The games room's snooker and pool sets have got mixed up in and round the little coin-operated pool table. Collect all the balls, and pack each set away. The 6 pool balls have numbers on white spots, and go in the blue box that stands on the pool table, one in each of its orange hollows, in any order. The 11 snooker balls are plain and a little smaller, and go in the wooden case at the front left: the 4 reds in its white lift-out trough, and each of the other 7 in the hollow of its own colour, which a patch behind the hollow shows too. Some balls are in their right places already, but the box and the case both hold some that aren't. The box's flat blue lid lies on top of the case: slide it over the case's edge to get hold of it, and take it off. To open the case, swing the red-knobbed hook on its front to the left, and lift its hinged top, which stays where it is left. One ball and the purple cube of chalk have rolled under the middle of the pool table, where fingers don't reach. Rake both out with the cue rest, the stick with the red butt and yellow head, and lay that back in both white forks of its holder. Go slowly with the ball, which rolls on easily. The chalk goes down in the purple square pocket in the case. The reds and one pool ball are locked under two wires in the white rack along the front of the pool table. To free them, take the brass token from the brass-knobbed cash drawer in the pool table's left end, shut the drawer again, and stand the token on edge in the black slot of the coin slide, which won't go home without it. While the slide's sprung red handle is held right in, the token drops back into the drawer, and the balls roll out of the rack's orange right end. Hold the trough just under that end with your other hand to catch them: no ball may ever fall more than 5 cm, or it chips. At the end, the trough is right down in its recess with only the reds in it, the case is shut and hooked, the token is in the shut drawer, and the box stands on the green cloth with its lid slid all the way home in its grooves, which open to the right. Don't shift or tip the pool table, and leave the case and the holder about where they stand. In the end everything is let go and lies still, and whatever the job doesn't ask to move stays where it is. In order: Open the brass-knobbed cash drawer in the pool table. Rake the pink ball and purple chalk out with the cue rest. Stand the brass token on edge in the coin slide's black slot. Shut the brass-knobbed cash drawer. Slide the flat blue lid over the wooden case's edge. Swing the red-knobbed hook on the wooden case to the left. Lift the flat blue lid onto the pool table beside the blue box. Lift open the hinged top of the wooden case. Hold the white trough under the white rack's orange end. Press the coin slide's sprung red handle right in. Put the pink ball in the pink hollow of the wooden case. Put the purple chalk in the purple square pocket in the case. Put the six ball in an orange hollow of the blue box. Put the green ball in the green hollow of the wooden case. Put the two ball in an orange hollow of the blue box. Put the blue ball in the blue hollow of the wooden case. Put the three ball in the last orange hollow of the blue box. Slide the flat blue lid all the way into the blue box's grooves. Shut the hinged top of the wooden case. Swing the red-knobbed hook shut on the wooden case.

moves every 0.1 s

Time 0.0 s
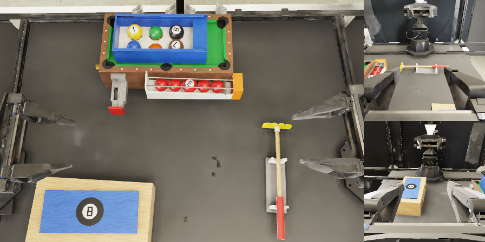C571 R547619285400494496496499600063 L463625284600499498498499400063

R499508496508498495500 L497507510504496504472
R498516492516497489500 L494514521509492508472
R497524488524494483500 L490527537514487517484
R495525484529492480500 L487534546516484523500
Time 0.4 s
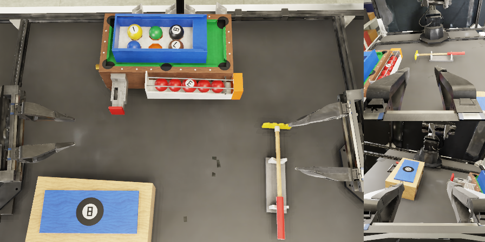C571 R547625283400507494492483598063 L461629291599509507506509401036

R494527481532489478500 L484540554516485529500
R494528482533488477500 L483539558514486533500
R494527482533486477500 L484535554506489532500
R496515489521491486500 L489523538498494522500
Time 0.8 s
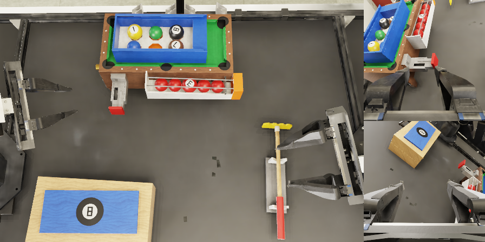C571 R546636277409539490469449580063 L454645311585543530515535407036

R496514489520491486500 L490523538493495521500
R495517488525488483500 L489529545487498522500
R495522484530484480500 L486536555483500524500
R495523484531484479500 L486534554478502515500
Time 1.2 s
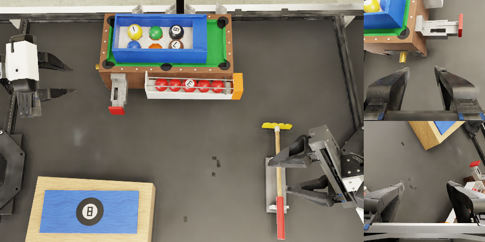C571 R545643274421560493447437556063 L448658328566570526509527404036

R495522484532484480500 L488531549477505507500
R495521485533483480500 L492522540480505499500
R495520486532483481500 L495515531484504495500
R495519487532484481500 L500505517492503495500
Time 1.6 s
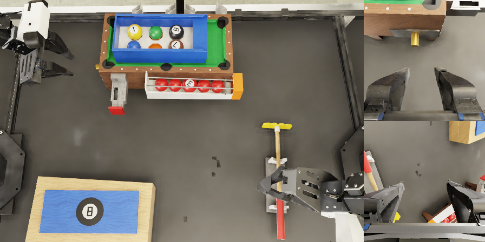C571 R544654269442581510420442510063 L443670343562578502502501400036

R496519487533484481500 L503498508497501497500
R496517487533484482500 L505494503
R495517487533484482500 L504493501
R495516487533485483500 L504493501
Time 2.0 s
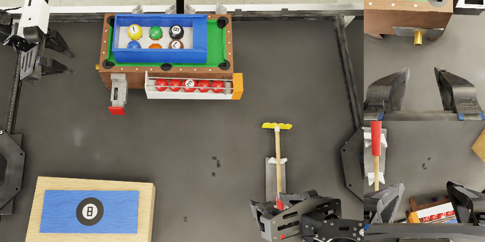C571 R543663264459584535409468473063 L443671344563578500502499400036

R495515487534485483500 L504493501
R496511489529488486500 L503494501
R496507491524490489500 L502496500
R497501494514495495500 L502498499
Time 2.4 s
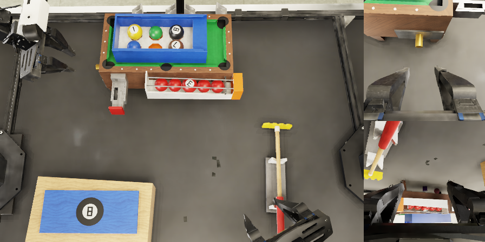C571 R542670261468575558412498453063 L443669344564577500501499400036

R497496496506498500500 L502498499
R498493497 L501499500
R498493497
R498494497
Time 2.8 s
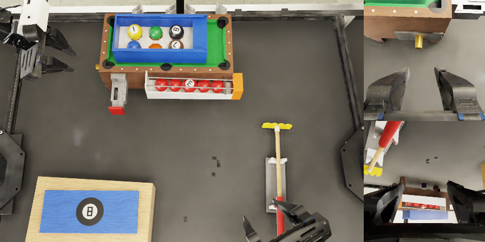C571 R542670261468573560412501452063 L444669344564577500501500400036

R498493497
R499495497
R499496499
R499496499
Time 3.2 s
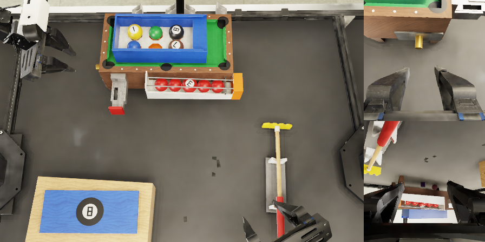C571 R541669260467573560412500452063 L444669344564577501501500400036

R499497500
hold
hold
hold
hold
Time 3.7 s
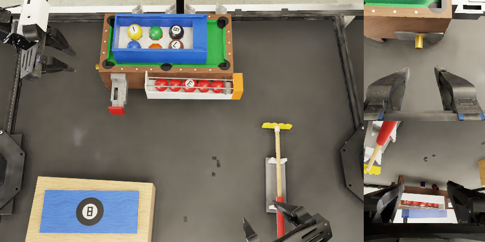C571 R541668260467573560412499452063 L444669344564577501501500400036

R509507496496510498477 L507506500
R518513492492519497477 L515512501500502500500
R527521486489529496487 L521515501
R533525483487536495500 L523516502500503500500
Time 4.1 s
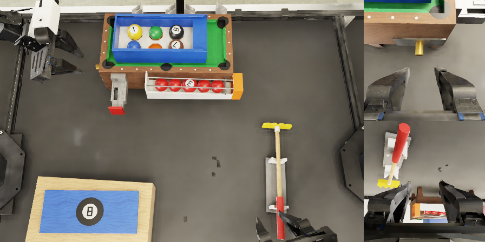C571 R547672257483580558403497476041 L449673345564577499499500400036

R531524484488533495500 L522516502
R526521487489528495500 L520516501
R516514494493517496500 L517515499
R506507498497508497500 L515514499
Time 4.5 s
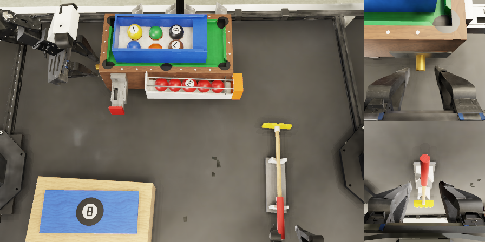C571 R555678253502586551400499504040 L454678346564577499498500400036

R502503499499502498500 L510508499
R501503500 L504503499
R501503501 L502500500
R501503501
